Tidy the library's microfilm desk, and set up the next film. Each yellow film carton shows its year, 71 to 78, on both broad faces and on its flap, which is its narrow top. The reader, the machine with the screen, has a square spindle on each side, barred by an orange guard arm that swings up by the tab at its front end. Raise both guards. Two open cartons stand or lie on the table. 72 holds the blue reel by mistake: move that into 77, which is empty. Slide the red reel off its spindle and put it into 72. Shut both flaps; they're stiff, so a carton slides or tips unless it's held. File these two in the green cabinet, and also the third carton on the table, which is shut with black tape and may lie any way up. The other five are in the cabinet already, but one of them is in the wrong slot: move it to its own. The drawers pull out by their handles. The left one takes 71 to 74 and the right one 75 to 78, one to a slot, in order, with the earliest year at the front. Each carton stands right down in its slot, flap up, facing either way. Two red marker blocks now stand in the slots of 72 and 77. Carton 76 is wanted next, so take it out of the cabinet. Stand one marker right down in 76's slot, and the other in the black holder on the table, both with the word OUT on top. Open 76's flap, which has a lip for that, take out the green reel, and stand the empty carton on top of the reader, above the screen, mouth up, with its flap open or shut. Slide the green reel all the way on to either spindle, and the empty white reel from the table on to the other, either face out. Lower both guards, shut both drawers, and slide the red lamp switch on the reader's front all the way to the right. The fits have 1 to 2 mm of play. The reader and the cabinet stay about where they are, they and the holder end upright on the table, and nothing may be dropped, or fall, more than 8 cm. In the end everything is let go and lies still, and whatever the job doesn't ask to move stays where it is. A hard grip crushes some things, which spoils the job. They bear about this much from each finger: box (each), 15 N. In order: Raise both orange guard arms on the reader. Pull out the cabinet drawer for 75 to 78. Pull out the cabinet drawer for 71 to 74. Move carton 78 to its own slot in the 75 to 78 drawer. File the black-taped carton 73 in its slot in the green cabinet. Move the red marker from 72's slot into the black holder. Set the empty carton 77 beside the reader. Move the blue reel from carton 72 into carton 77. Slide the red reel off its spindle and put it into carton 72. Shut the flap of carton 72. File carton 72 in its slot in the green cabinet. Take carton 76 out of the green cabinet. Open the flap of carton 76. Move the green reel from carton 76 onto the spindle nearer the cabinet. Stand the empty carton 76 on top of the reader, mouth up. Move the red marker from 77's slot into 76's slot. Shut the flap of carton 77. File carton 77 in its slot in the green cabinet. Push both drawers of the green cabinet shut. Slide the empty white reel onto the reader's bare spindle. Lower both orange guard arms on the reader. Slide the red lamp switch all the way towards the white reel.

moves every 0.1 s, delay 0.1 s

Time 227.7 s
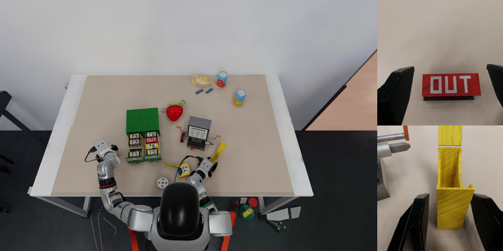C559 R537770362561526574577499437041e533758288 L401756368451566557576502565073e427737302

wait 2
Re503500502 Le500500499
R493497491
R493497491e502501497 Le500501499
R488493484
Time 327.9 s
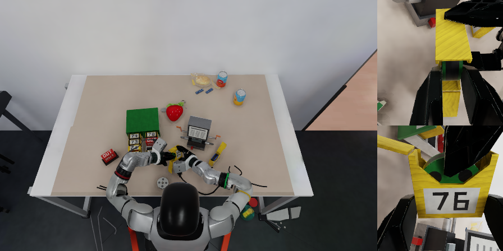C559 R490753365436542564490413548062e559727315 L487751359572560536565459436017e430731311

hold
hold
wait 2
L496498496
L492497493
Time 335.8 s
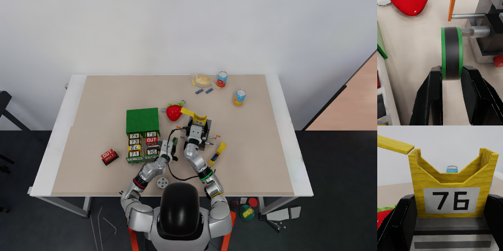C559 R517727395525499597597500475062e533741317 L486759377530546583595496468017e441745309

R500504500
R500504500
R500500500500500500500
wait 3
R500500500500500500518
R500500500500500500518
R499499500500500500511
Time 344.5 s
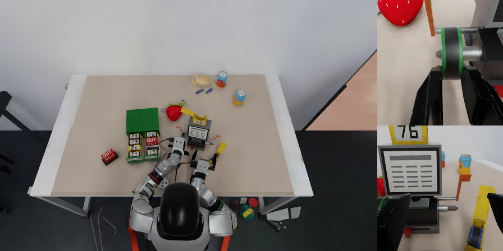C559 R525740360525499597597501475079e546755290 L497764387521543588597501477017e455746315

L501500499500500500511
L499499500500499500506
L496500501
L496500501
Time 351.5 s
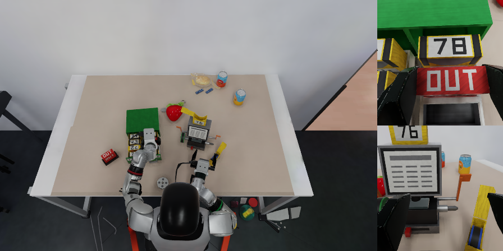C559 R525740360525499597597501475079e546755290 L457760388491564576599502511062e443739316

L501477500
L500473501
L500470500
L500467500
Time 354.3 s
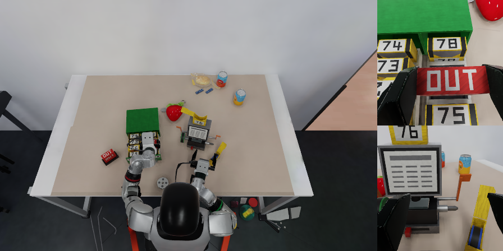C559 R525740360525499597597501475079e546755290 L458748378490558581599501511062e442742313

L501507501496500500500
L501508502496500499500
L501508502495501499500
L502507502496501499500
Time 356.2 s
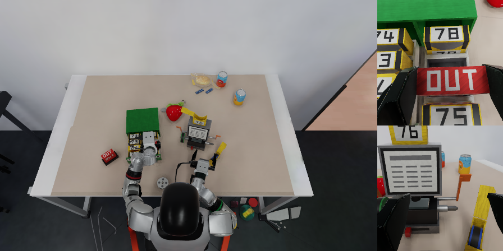C559 R525740360525499597597501475079e546755290 L458753379491564576599501510062e442742314

L499507499
L499506499
L499505499
L499503499
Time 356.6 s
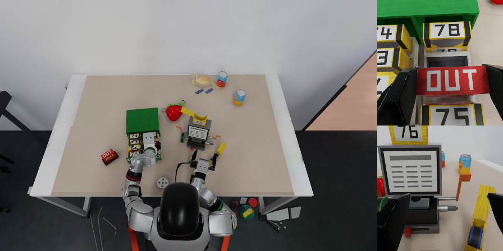C559 R525740360525499597597501475079e546755290 L458755379491564576599501510062e442742313

L499502499
L499502499
L499502499
hold
hold
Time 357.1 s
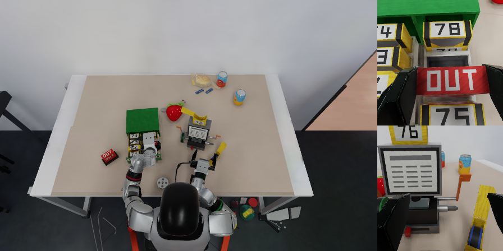C559 R525740360525499597597501475079e547755289 L458755379491564576599501511062e442743313

R506506497497492498500 L500506500
R512512494495485497500 L500511500
R515515493494479498500 L500514500
R512513494494478500500 L500513500
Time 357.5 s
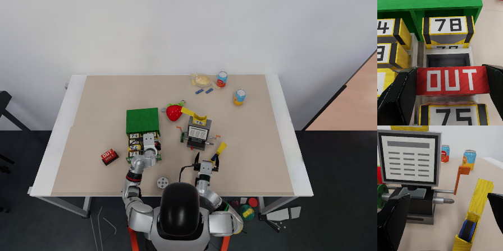C559 R528744359515504599599495486079e554752285 L458758379491565576599501511062e442743312

R512513495494478500500 L500508501501500500514
R512513496494478500500 L500503501501500500511
R514515498494478499500 L500494501501500500506
R515516499494479498500 L500488500
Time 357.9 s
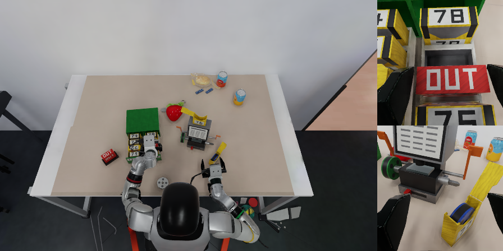C559 R532751356487515598599493514079e566743276 L458761379491564576599501511073e442744310

R516516500494480498500 L500483500
R516516501494480498500 L501480501
R517517503493480497500 L501487500
R517518504493480497500 L501494500
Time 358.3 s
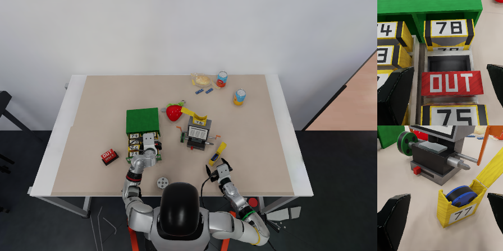C559 R535759354461524589591493542079e572736274 L458756379490564577599502511073e442743312

R513510505495488498500 L500498500
R513509506496490499500
R511510505495489499500 L501498501
R513510506495489498500 L500498501
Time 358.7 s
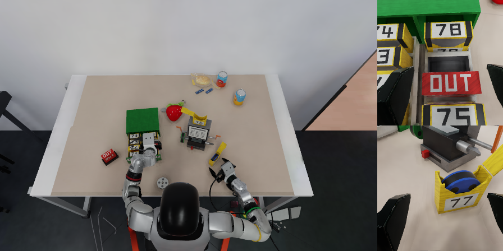C559 R538764355445531578581495559079e573734277 L458755379491564576599501511073e442743313

R510507504496493499500
R509505504497495499500
R509504505498495500500
R509504506498494500500
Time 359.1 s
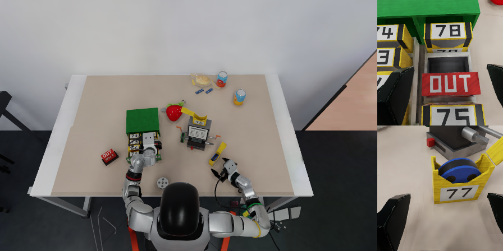C559 R540767356437536569573498568079e573734281 L458755379491564576599501511073e442742313

R509504506497494499500
R510504506497494498500
R509504505498496499500
R508502504
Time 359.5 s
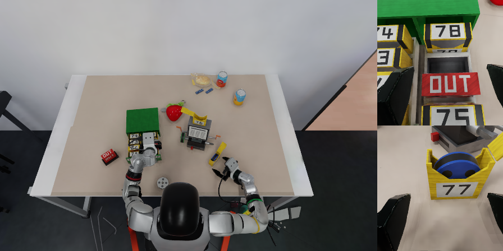C559 R541769357431538561567501575079e572735285 L458755379491564576599501511073e442742313

R506499504
R505496504
R504495505
R504495504
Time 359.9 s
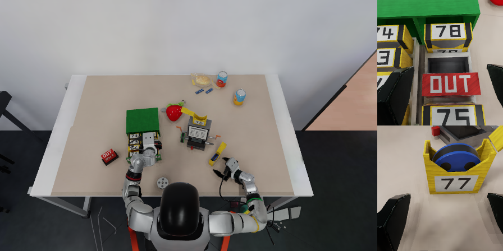C559 R542771356430539560566502575079e572735286 L458755379491564576599501511073e442742313

R504495504
R504495504
R504496504
R503497503
R502498502
hold
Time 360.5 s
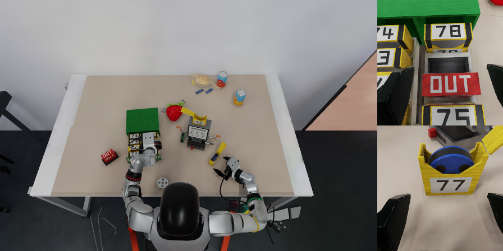C559 R543770357431539561566501575079e572735286 L458755379491564576599501511073e442742313

hold
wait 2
R495503504
R492506507499499500500
R490509507
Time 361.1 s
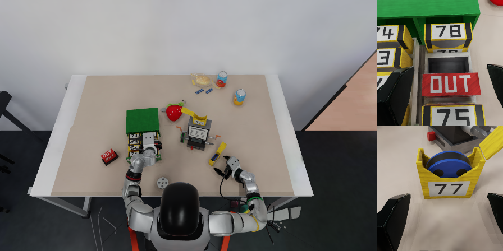C559 R542769359431538562566500575079e571735287 L458755379491564576599501511073e442742313

R493511502
R494510501
R494508502
R493508503
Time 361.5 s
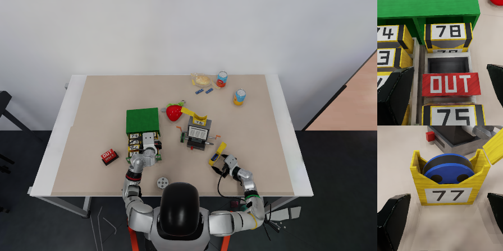C559 R540771361430538561566501575079e570737290 L458755379491564576599501511073e442742313

R492508503
R492509503
R493508502
R496506500
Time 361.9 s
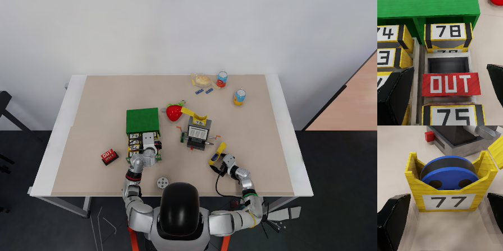C559 R538772363430538561566501575079e569738291 L458755379491564576599501511073e442742313

R497505499
R497504499499498499495
R497503499499498499495
R496503498499498499494
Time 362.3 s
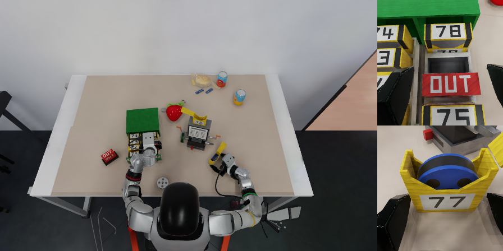C559 R538773363431539561566501575077e568738292 L458755379491564576599501511073e442742313

R497503498499499500494
R498501499500499500494
R499500499500500500494
R499500500500500500494
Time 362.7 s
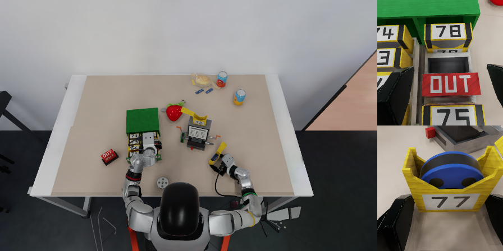C559 R538773363430540560565501576068e568738292 L458755379491564576599501511073e442742313

R499500500500500500494
R501501500500500500494
R501501500500500500495
hold
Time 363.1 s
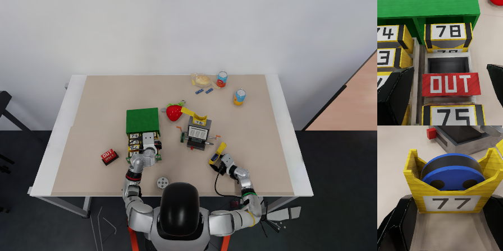C559 R537773363430539560565501576062e568738292 L458755379491564576599501511073e442742313

hold
hold
R500501500499500500507
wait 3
R499490499 L501497496501508499500
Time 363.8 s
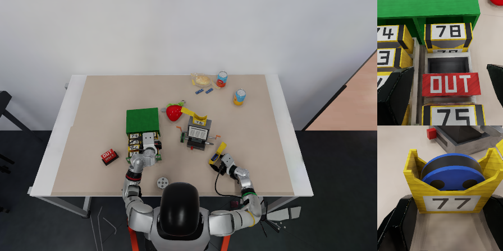C559 R537773363430539559565501576062e568738292 L458755379491564576599501511073e441742312

R498479498500499500500 L501495492503516498500
R482477492500493502500 L503493489504520497500
R468478489501487505500 L506493489504521496500
R469485489501488505500 L505494493503515497500
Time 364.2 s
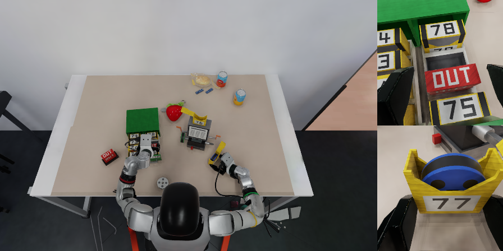C559 R535769361428541556562502578062e570736292 L458753376506562578600498493073e436741309

R468487487501487505500 L503495493503514498495
R463487485501485505500 L504495493503514497495
R461486485501484505500 L501495492503514498494
R461487484501483505500 L503494493503514497494
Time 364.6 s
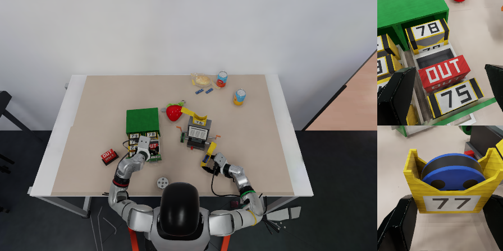C559 R523766357418538543549505587062e569736294 L459751373523559577597496474068e430738305

R461488482501483505500 L503494493502514497494
R463489482501483505500 L503493493502514497494
R462488482501483505500 L503493493502514497494
R461488482501483505500 L504495492502515497494
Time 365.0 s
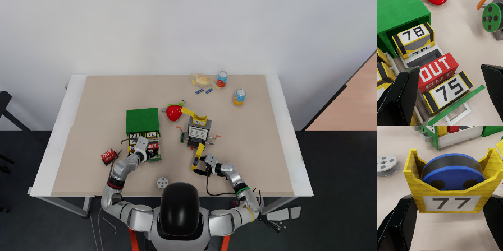C559 R510763352409533527531508595062e566738297 L461749371539557573590493457060e425734302

R463489482501484504500 L503495493502514497494
R463489482501483504500 L503495493502514497494
R462489482500483504500 L503494493502514497494
R464489483500484505500 L502495493502513497494
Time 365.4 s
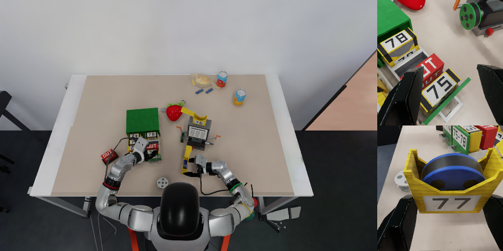C559 R497760347404528508511509599062e561739303 L463747368555553565580490441052e422730300

R466491483500484504500 L502495493502513497494
R465490482500483504500 L503494492502514496494
R466490483500484504500 L502494493502513497494
R469492485500486504500 L502494493502514497494
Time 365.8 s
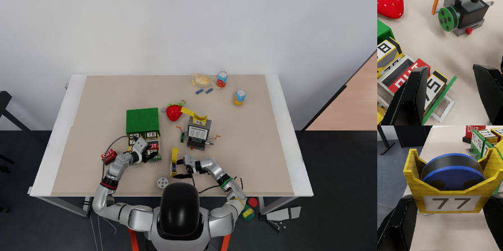C559 R484757342403524489491510599062e554741309 L465744364568549554567488427044e421727299

R473493487500488504500 L502494493503513497494
R477493489501490503500 L502493494503512497494
R485493492501493502500 L500495496502508498494
R492494496502496502500 L501494495502510498494
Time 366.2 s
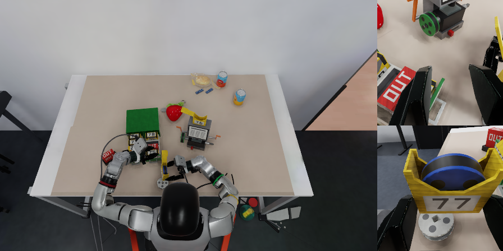C559 R474756338405521476478511597062e547741313 L467742361578545543554487417036e420726299

R496495498501497502500 L502493494503512498494
R497495498502498502500 L502492494504512497494
R497494498502498502500 L499496497503507498494
R497494498502498502500 L500496497502506498494
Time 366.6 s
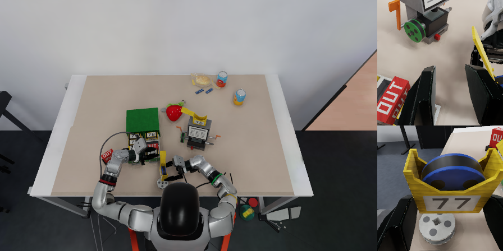C559 R474756338406521475477511597062e546741314 L469740359585541533541487410028e421726301

R497494498502498502500 L501495496503507498494
R498494498 L502494496503509498494
R498496498 L501494496503509497494
R499497499 L501495497503507498494
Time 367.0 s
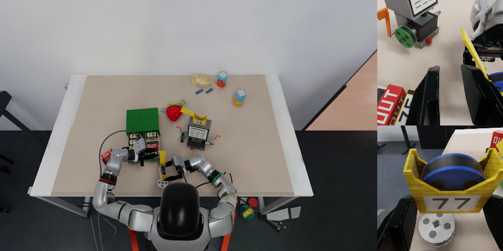C559 R473755337406520474475510596062e546741314 L470738357589538525531489405020e421726301

L499498498501503499494
L499499500501501499494
L498499501501499499494
L498498502501499499495
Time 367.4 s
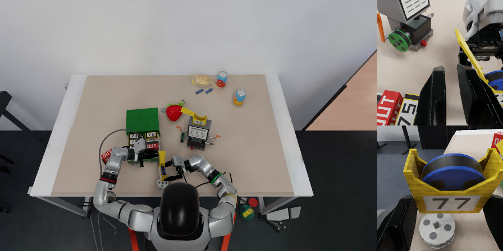C559 R473755337406520473475509596062e546741314 L470738356591537520526490404012e421726302

L498498502500499500495
L498498502500499500495
L498499501
hold
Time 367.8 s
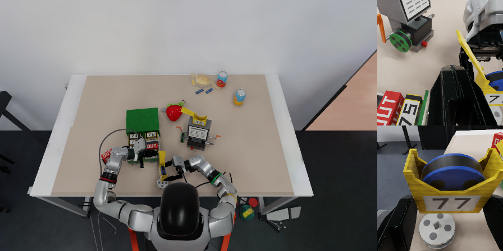C559 R473754337406520473475509596062e546741314 L470738357591537521526490404000e422726302

hold
hold
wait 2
L504504500501500500500
L509507501503501499500
